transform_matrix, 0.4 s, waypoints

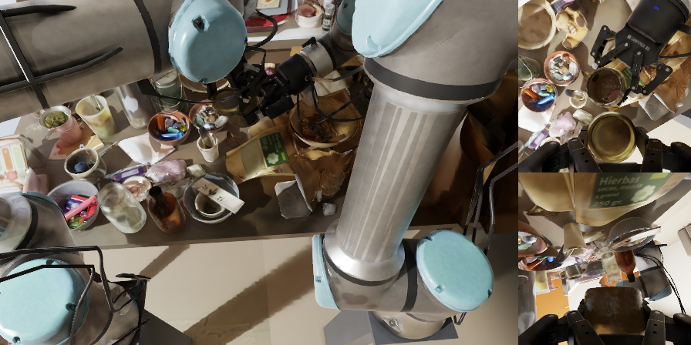R 382 -2 183, -39 87 -29, -91 -33 23, 66. L 332 21 268, 0 1 -100, -53 -85 0, 64. Camera -123 -10 724, 53 -3 -85, -8 -100 -1
right matrix: -0.105 -0.914 -0.391 0.382 -0.358 -0.332 0.873 -0.002 -0.928 0.232 -0.293 0.183; gripper: 0.066
left matrix: 0.847 -0.531 -0.003 0.332 -0.531 -0.847 0.007 0.021 -0.006 -0.005 -1.000 0.268; gripper: 0.064

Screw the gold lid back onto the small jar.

right matrix: 0.091 -0.941 -0.326 0.387 -0.326 -0.338 0.883 -0.001 -0.941 0.026 -0.337 0.181; gripper: 0.026
left matrix: 0.851 -0.526 -0.003 0.332 -0.526 -0.851 0.006 0.021 -0.006 -0.004 -1.000 0.267; gripper: 0.024
